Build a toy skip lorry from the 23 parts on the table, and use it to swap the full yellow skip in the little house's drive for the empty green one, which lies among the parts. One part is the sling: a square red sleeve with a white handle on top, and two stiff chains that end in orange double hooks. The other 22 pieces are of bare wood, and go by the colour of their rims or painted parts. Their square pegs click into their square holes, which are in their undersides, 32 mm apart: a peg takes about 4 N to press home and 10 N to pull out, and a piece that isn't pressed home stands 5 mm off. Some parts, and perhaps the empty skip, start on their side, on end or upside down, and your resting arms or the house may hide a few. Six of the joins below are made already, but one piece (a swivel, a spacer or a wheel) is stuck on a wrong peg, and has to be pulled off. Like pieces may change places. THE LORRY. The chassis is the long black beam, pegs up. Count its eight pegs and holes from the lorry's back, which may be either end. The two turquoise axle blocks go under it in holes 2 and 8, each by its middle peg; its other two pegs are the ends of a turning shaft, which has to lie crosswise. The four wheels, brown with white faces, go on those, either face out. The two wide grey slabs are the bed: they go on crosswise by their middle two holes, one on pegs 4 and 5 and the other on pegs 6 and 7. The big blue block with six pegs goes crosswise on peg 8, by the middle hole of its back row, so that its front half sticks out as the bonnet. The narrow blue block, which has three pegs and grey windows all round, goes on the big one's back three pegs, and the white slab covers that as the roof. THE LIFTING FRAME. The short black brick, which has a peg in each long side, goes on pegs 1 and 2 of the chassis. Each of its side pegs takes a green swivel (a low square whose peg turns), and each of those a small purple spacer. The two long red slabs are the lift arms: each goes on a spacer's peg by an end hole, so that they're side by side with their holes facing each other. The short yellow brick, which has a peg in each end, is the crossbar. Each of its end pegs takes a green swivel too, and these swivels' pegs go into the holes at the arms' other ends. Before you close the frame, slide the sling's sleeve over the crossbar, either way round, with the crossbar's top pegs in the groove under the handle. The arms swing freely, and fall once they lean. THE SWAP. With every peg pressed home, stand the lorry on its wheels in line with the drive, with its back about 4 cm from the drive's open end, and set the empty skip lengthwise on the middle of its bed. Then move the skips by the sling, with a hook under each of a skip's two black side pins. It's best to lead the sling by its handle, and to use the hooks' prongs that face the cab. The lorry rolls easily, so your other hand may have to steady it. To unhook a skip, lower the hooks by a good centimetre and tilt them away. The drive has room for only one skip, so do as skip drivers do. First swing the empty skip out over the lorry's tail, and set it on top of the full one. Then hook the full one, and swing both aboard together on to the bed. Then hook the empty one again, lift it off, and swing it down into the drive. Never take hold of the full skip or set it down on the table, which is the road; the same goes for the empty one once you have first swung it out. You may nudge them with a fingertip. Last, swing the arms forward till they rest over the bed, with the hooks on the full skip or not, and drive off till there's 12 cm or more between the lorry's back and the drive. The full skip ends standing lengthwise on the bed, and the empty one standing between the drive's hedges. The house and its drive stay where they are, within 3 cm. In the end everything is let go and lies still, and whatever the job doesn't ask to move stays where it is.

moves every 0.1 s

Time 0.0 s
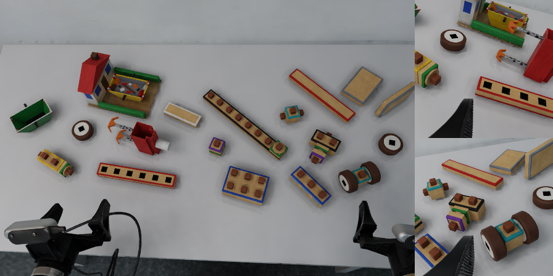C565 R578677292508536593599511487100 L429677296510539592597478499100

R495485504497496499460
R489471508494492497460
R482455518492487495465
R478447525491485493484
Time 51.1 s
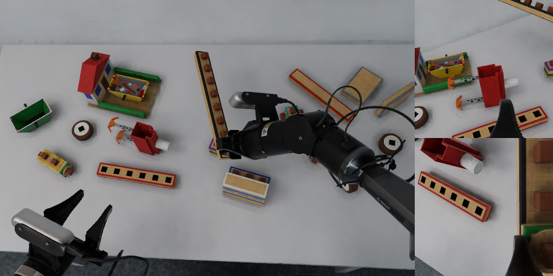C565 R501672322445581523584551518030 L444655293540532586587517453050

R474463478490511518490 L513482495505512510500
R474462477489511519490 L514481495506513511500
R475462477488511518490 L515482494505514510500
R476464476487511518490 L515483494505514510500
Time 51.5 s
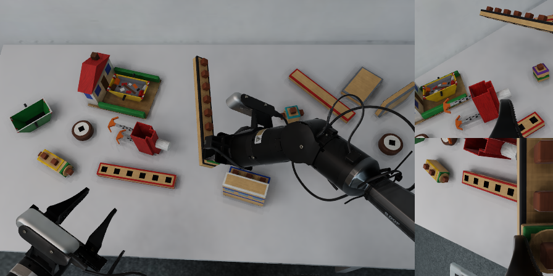C565 R493663315435573520575567499030 L448650291549531581576531442050

R478465476486511517490 L515484494505513510500
R479465476486510517490 L514485495505513511500
R481467476485510517490 L514485495505513511500
R482468476484509516490 L515485495505513510500
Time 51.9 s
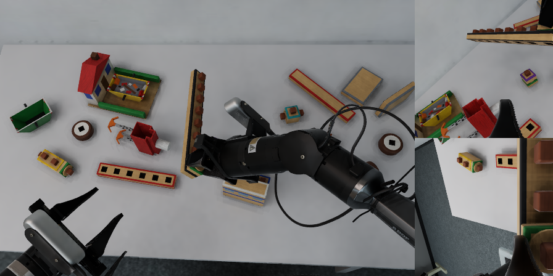C565 R486655307425565516561576478030 L453645289558532575562542434050

R483470476483509515490 L514486495506513510500
R485472475482508515490 L515487495506513510500
R486471475482508515490 L515487494506513509500
R487471475482508514490 L514487495507512510500
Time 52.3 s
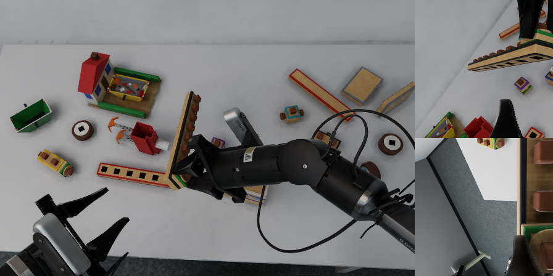C565 R481648300418556511546577456030 L458641287565533569547554430050

R492479483488505510490 L510491496504508506500
R494481484489504509490 L509492496504508505500
R495481484489504508490 L510492495503508505500
R494481483489504508490 L510491496503508505500
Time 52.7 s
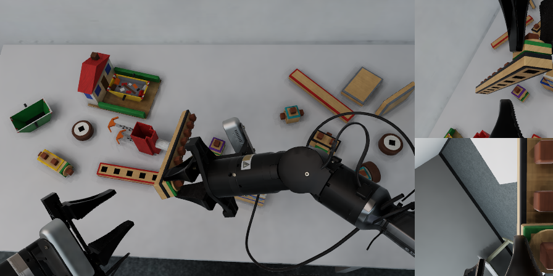C565 R478643295414550508537573443030 L461638285569533564537560429050

R496484488493503506490 L506493498503505504500
R498486490494502506490 L505495498502504503500
R498486491494502506490 L505495498502504503500
R498486490494502506490 L506495498502504503500
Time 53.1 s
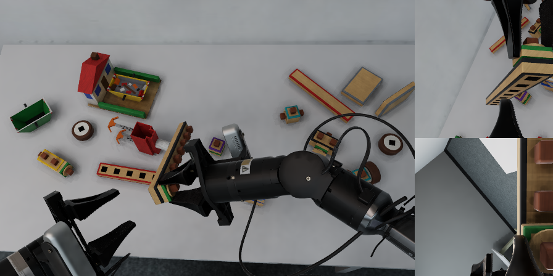C565 R477641293412547506532570436030 L462637284571534562531564430050

R498486490494502505490 L506495497502504502500
R499487490495502505490 L506495497501504502500
R499487490495502505490 L506494497501504502500
R499487492496501505490 L505495498501503502500
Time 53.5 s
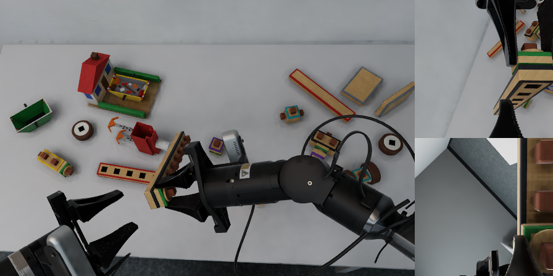C565 R476639290410544505529566431030 L464636283573534559526567430050

R500490494497501504490 L503497499
R501491496 L502498499
R501492496 L501498500
R501493496 L501497500
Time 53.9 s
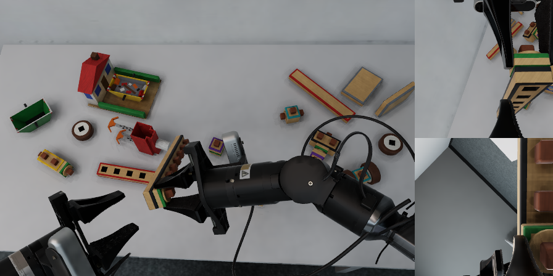C565 R476638290410543505527565429030 L464636283573534559524568431050

R501493496 L501497500
R501494498 L501498500
R500497499
hold
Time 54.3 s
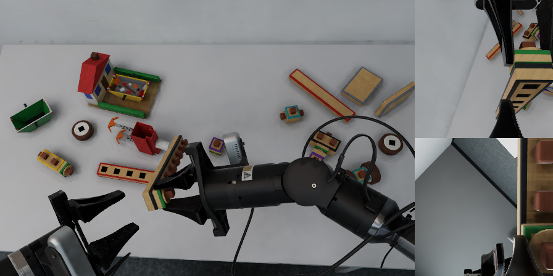C565 R476636289409541505526566429030 L464635283573535558524567430050

hold
hold
hold
L505504507
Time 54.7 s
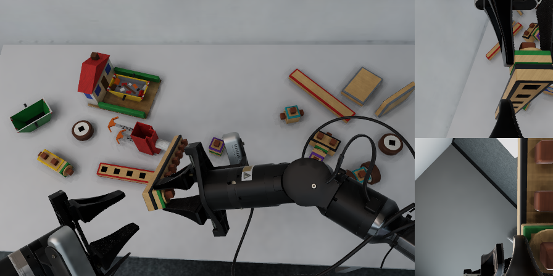C565 R476636289409541505526566430030 L465635283573535558524567430050

L509507512499499500500
L511508514
L508507510
L507507508
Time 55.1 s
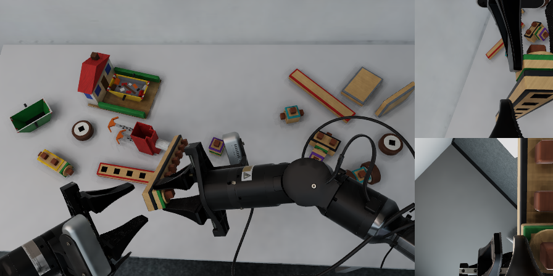C565 R476636289409541505526566430030 L467637286573536559525566429050

L507506507
L508507507
L506506505
L506505504
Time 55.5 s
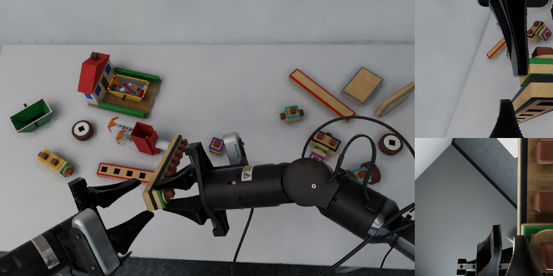C565 R476636289409541505526566430030 L469638289572536559525566430050

L506505504500501499500
L507506505
L507506505
L504505503500501500460
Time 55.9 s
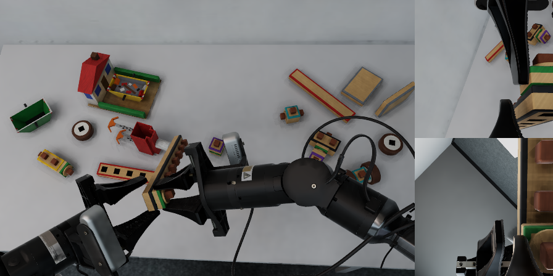C565 R476636289409541505526566430030 L472638290573535558524566429042

L502504502500500500460
L500504501500500500466
L500503501500500500470
L500503501500500500470
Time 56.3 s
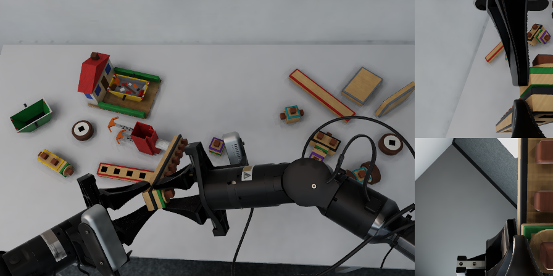C565 R476636289409541505526566430030 L472638290573535558524566429031

L500504501500500500470
L500503500
L500503500
hold
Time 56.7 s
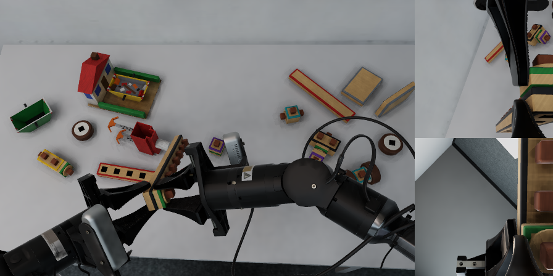C565 R476637289409541506526566430030 L472639290574535558524566429031

hold
hold
hold
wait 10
R503496502501501500490 L498503500
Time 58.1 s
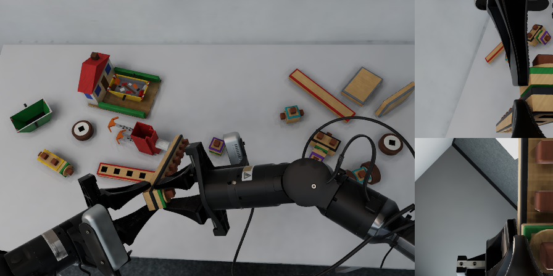C565 R476637289409542506526566430030 L472639290574535558524566429031

R505494504 L496506499499500502490
R507492506502502501490 L494508499499500503490
R509489507503502502490 L492510498499500504490
R508490506504502502490 L493511498499500504490
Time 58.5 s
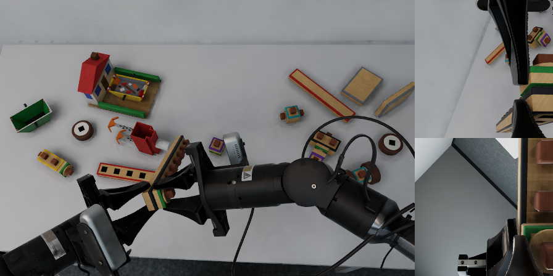C565 R476636289409542505526565429030 L472639290574534558526565429031

R510489508504502502490 L492513498499500505490
R512488510505503502490 L491514499499500506490
R510489506504502502490 L495514497497501506490
R509496508503502501490 L496502497
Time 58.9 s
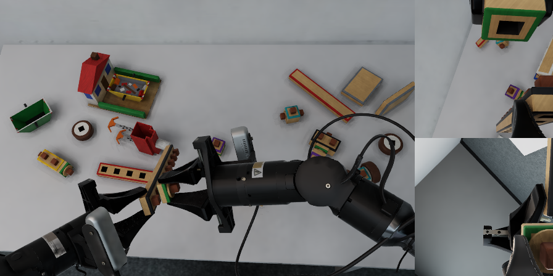C565 R478631290408538508522569431030 L469646289570542557521565427031

R508500509503502500490 L497495499502501500490
R508502509503502499490 L497494499
R506504507502501498490 L499492499503502499490
R505506506 L501490499503502498490
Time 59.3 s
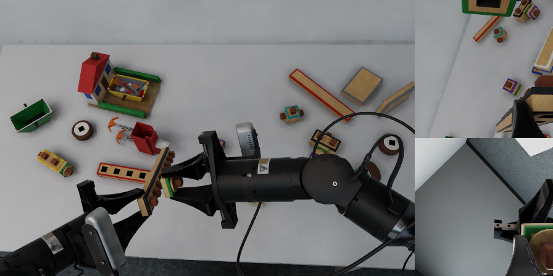C565 R480630292407536510520570431030 L467647290569544557520565426031

R504507505 L502489498503502498490
R503507505502501498490 L502489499503501498490
R503507505502501498490 L502489499503501498490
R503507505502501498490 L501490500503500498490
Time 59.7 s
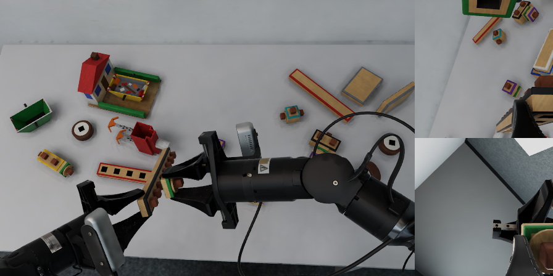C565 R480630292407537510520570431030 L468647289570543557520565426031

R503507504 L501491500
R502506503 L500492501
R502505502 L500493502
R501503502 L499496502
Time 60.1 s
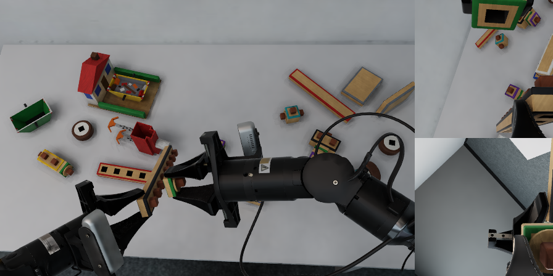C565 R481631292408538510521570432030 L468645289571541557520566427031

L499498501
hold
hold
hold
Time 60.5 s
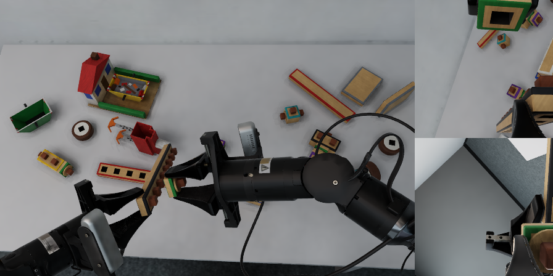C565 R481631292408538510521570432030 L468645289571541558521566428031

hold
hold
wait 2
L500491492497499495490
L499481484494498490490
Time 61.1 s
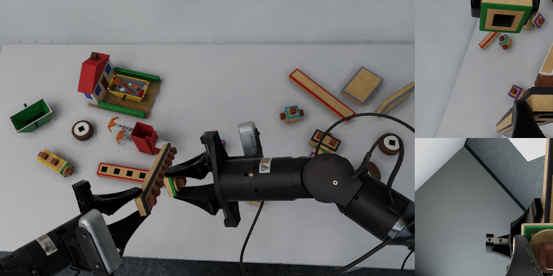C565 R481631292408538511521570432030 L467643288571539559523565428031

L497473474490496484490
L495470467488495480490
L494477469484495480490
L493485475482494482490
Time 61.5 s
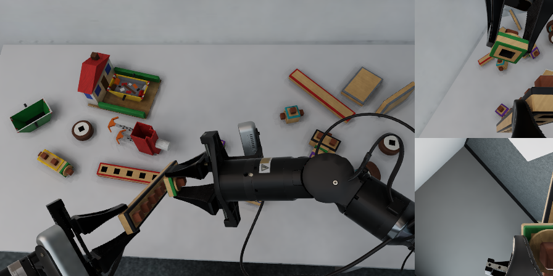C565 R481631292408538511521570432030 L466633279575530558540549422031

L495496485479494486490
L498503492478494488490
L501509497477493489490
L502512500477494490490
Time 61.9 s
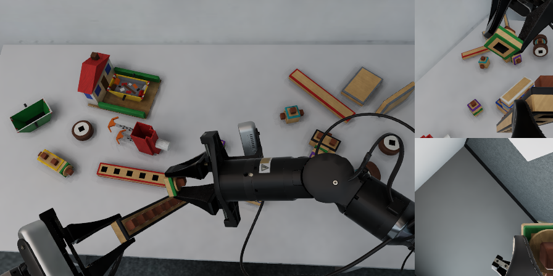C565 R481631292408538511521570432030 L465632276576533556551523417031

L504514503476494491490
L506516506475494491490
L506518507475493492490
L506519507474493492490
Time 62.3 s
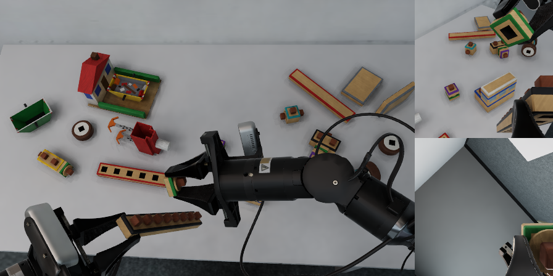C565 R481631292408538511521570432030 L466635277575538553559498419031

L506521507474493492490
L506522507473493493490
L507523507473493493490
L507524507473493493490
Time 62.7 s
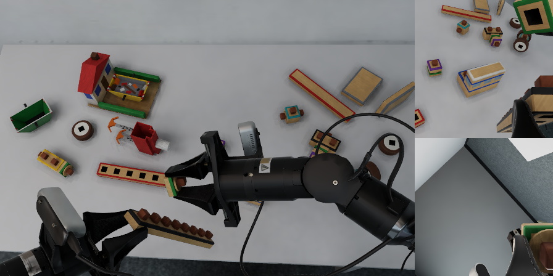C565 R481631292408538511521570432030 L468640279575545549564472428031

L507525507473492493490
L507525507473492493490
L506525509473491493490
L507524510474491493490
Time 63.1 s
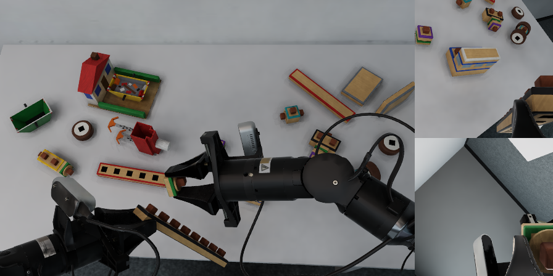C565 R481631292408538511521570432030 L470645282574552542566450445031

L507524510474490493490
L506524510474490493490
L505524512474489493490
L505524512475490493490
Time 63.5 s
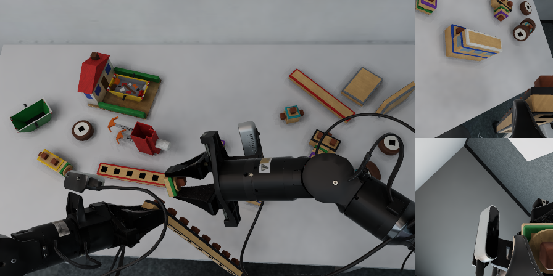C565 R481631292408538511521570432030 L472651286574556537567433467031

L505525510475490493490
L505525509475489493490
L504525508474489493490
L503525509475488493490
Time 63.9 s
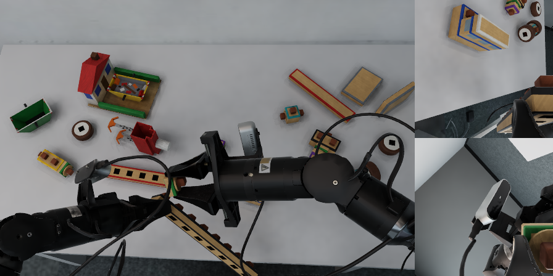C565 R481631292408538511521570432030 L474656289574559531564423494031

L502525509475488494490
L501526507475488494490
L500526506475488494490
L500527505475488495490
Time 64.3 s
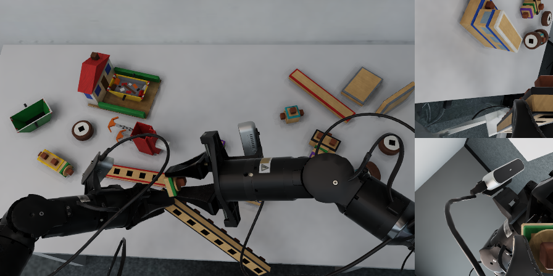C565 R481631292408538511521570432030 L474662293574562526558421521031

L500527504474488495490
L500527502474488495490
L499527501474487495490
L499527499474488496490
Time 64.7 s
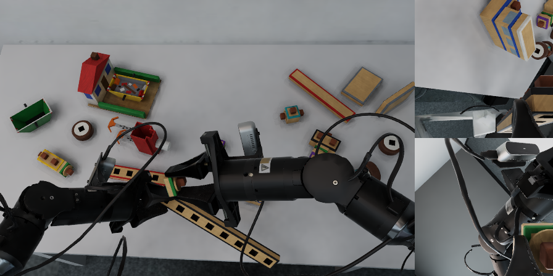C565 R481631292408538511521570432030 L474669295574564521549428548031

L498528499475488496490
L498528498475488496490
L498528496474487496490
L498527495474487496490
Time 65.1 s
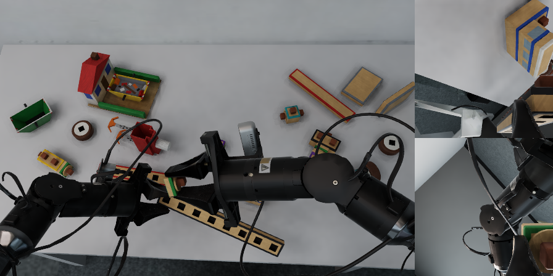C565 R481631292408538511521570432030 L473677297573567516538441571031

L498528493474488497490
L497529493474488497490
L497531491474488498490
L496532489474488498490
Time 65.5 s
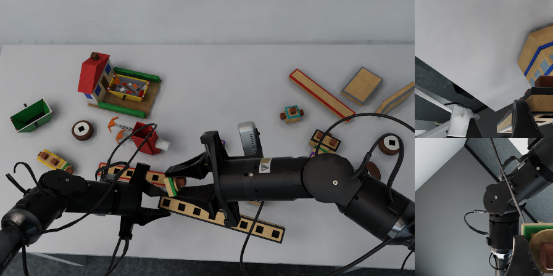C565 R481631292408538511521570432030 L472685297572568509526461588031

L496533485474488499490
L495534483474488499490
L497525484480492499490
L498522484482494500490
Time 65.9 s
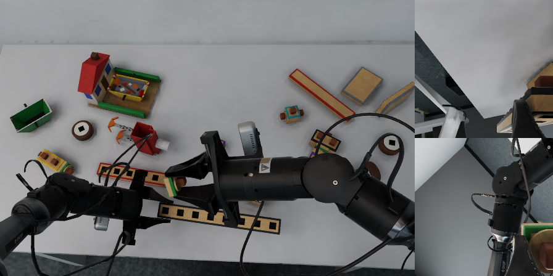C565 R481631292408538511521570432030 L470693295571570503514481597031

L498521483483495500490
L498521482483494499490
L499517483486496499490
L500514485490498499490
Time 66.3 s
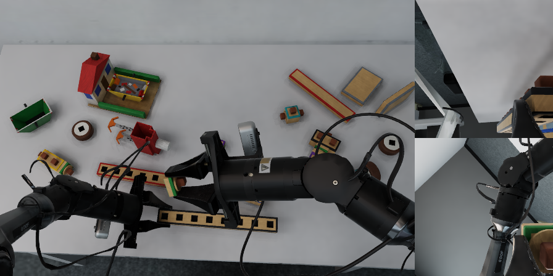C565 R481631292408538511521570432030 L469698293570571499508493599031

L501513487492499499490
L501513487493500499490
L502513487494500499490
L502512487495501499490
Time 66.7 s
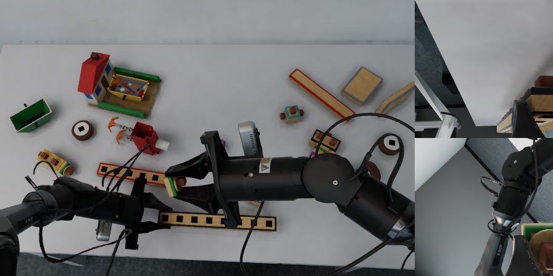C565 R481631292408538511521570432030 L469702293570572499506496600031

L502512487495501499490
L502509487495501498490
L502506487495501498490
L503504487495501498490
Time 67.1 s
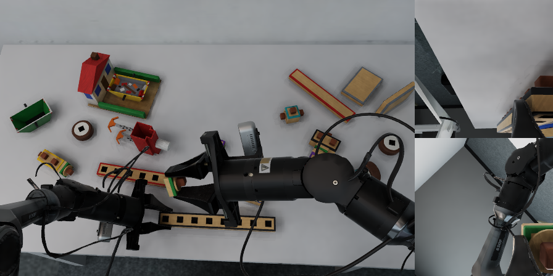C565 R481631292408538511521570432030 L468704293570572499506496600031

L503503487495502498490
L502503486495502499490
L502502486495502499490
L502501488496501499490
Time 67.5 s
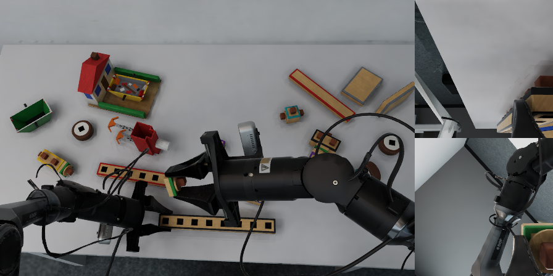C565 R481631292408538511521570432030 L468704292570572498506498600031

L502500491497502499490
L502500494
L502499497
hold
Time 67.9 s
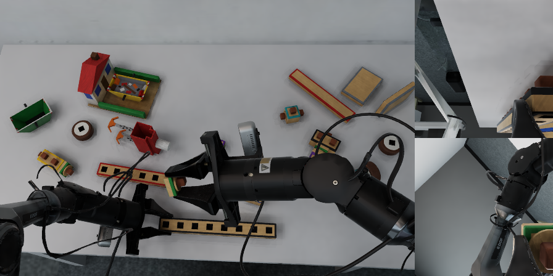C565 R481631292408538511521570432030 L469704290570571495507500600031

hold
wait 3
L501502501
L501505501501500499490
L501507501
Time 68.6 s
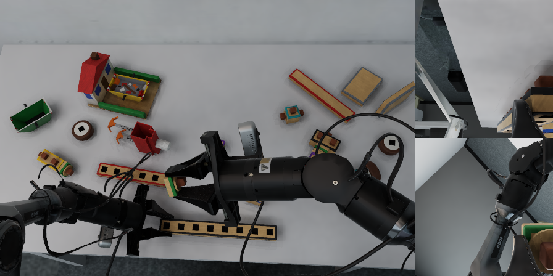C565 R481631292408538511521570432030 L469705290571570494507501600031

L501508502502500498490
L500506502
L499504502
L499502501
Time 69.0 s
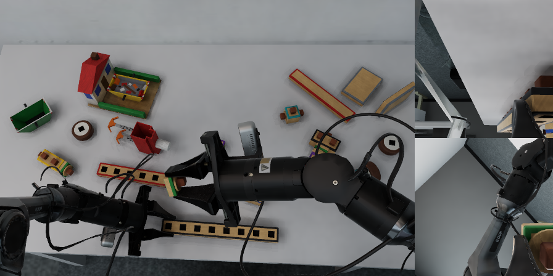C565 R481631292408538511521570432030 L470706290572569494509499600031

L498502501
L498502501
L498502501
L498502501
